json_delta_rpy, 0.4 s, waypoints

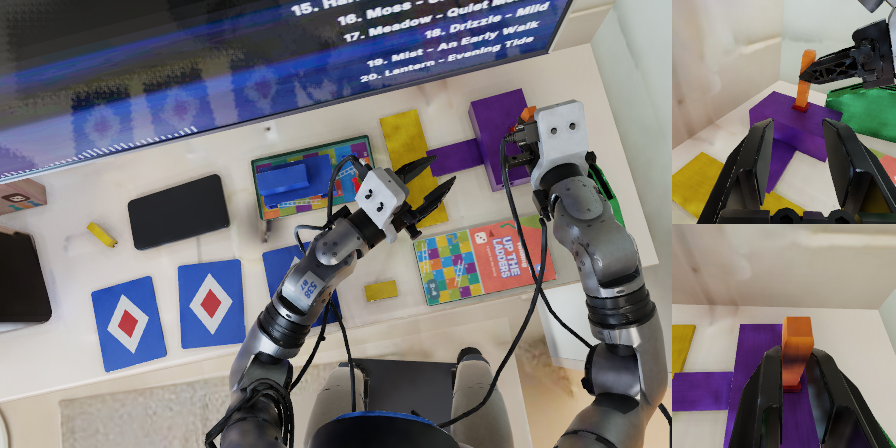R 428 -157 96, 84 23 -49, 26 -97 0, 14. L 359 -44 109, 64 -77 -9, -76 -64 10, 33. Camera 156 -6 850, 18 12 -98, 3 -99 -12

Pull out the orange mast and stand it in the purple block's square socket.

{"right": {"position": {"x": 0.1, "y": -0.1, "z": -11.1}, "rotation": {"roll": -0.1, "pitch": 0.4, "yaw": 0.4}, "grip": 0.00}, "left": {"rotation": {"roll": 0.0, "pitch": -0.1, "yaw": -0.1}, "grip": 0.42}}
